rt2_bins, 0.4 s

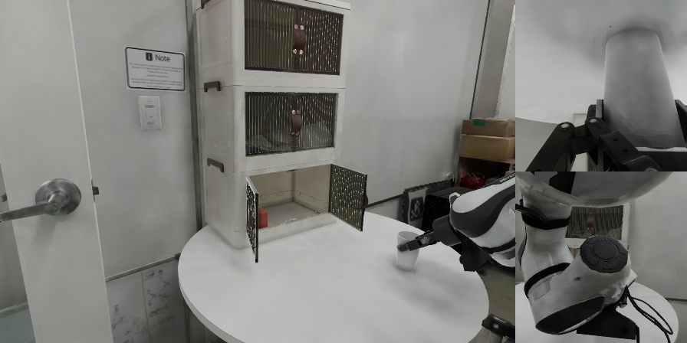R 487 -312 67, 77 5 -63, -6 100 1, 63. Camera 46 500 486, 82 -53 -23, -54 -84 0

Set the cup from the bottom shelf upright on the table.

0 127 130 130 128 127 127 0
